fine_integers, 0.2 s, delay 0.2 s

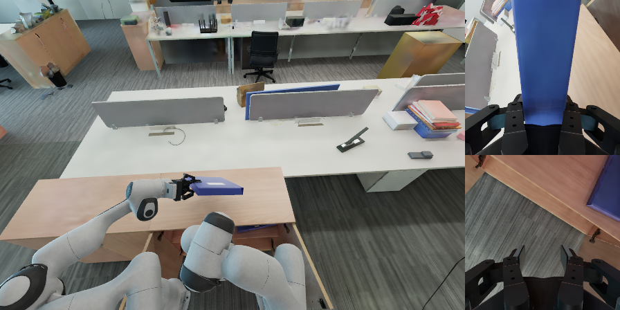R 218 43 302, 13 -10 -99, 51 -84 16, 45. L 453 109 690, 34 -76 -56, -75 14 -64, 35. Camera -45 -65 1558, 62 -2 -78, -5 -100 -2
21757,4278,30244,28868,8175,1504,4531,45305,10910,68990,14030,-22721,14058,3513

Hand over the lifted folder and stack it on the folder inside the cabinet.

21234,5095,42041,27794,11059,920,6002,45294,10903,68977,14031,-22715,14059,2
